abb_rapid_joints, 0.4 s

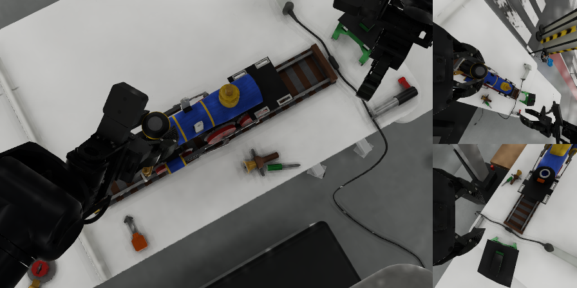R joints -60 -61 80 -85 -61 71 24, 349 -393 110, -14 14 -98, 47 -86 -19, 74. L joints -72 42 -91 -104 73 43 5, 462 5 203, 28 -51 -81, -88 -48 0, 49. Camera 216 34 1101, 18 -11 -98, -52 -86 0
T_ROB_R: MoveAbsJ [-60.3,-61.1,79.5,-85.0,-61.5,71.1,24.3], vmax, fine, tool0;
T_ROB_R: g_MoveTo 74.0;
T_ROB_L: MoveAbsJ [-72.4,41.5,-91.0,-103.7,72.6,43.2,4.7], vmax, fine, tool0;
T_ROB_L: g_MoveTo 49.1;

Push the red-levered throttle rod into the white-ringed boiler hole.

T_ROB_R: MoveAbsJ [-64.0,-65.6,93.1,-89.5,-40.4,55.5,41.1], vmax, fine, tool0;
T_ROB_R: g_MoveTo 74.9;
T_ROB_L: g_MoveTo 5.6;
